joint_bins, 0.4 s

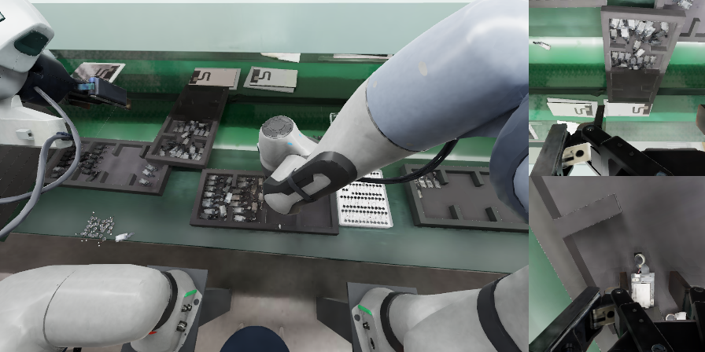R joints 22 18 18 -141 -18 158 -13, 357 14 12, 2 -2 -100, -93 36 -2, 44. L joints 4 -64 7 -159 1 127 9, 350 366 400, 51 -1 -86, 0 100 -2, 88. Camera 43 10 704, 47 7 -88, 8 -100 -3

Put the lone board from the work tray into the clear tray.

126 124 132 128 136 121 121 17 128 128 128 128 128 128 128 255
